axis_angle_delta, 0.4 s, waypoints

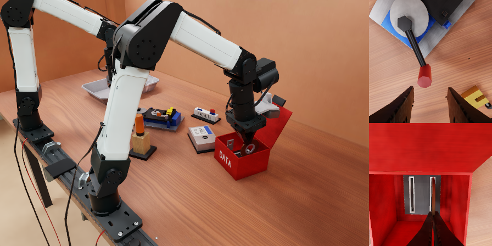R 397 -356 96, 24 -9 -97, -33 -95 1, 3. L 270 101 103, 1 -5 -100, -38 -92 4, 35. Camera -183 -695 521, 60 62 -50, 72 -70 0

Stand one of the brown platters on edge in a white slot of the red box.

right position: 0.0 0.1 0.0; rotation: 0.91 0.37 -0.18 0.4; gripper: 0.0
left position: 0.2 0.5 -1.1; rotation: 0.85 0.19 0.50 3.1; gripper: 3.4
